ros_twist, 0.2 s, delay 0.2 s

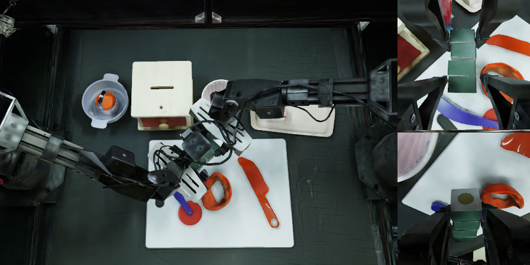R 24 2 94, -17 17 -97, -69 -72 0, 37. L -15 40 90, 42 -42 -80, -71 -70 0, 48. Camera -238 29 991, 32 0 -95, -1 -100 0

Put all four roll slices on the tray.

right_twist: {linear: {x: 0.098, y: -0.229, z: 0.063}, angular: {x: -0.01, y: -0.01, z: -0.73}}
right_gripper: {position: 0.025}
left_twist: {linear: {x: -0.043, y: 0.060, z: 0.100}, angular: {x: 0.00, y: 0.00, z: 0.01}}
left_gripper: {position: 0.047}
